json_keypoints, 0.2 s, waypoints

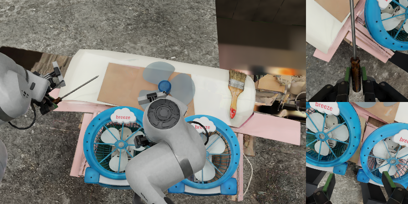R 359 7 315, 13 2 -99, 38 -93 3, 85. L 451 382 285, 12 -19 -97, -82 -57 1, 19. Camera 78 -7 1261, 39 5 -92, 12 -99 0
{"right": {"points": [344.3, 4.1, 434.2, 339.5, 55.4, 313.7, 379.4, -42.2, 316.7]}, "left": {"points": [436.9, 405.3, 402.3, 435.0, 370.9, 285.7, 467.1, 393.1, 285.2]}}

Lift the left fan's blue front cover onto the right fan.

{"right": {"points": [364.9, 79.4, 395.0, 347.7, 126.0, 273.7, 393.7, 31.1, 276.7]}, "left": {"points": [409.7, 429.2, 401.0, 409.3, 394.7, 285.7, 428.4, 401.7, 285.3]}}
